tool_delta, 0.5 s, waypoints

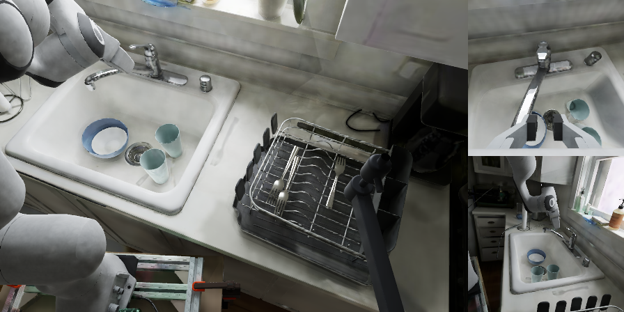R -367 661 722, 17 94 29, 86 0 -51, 18. Camera 848, 0 86 51, 100 0 0

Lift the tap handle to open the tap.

R506496509499501502502
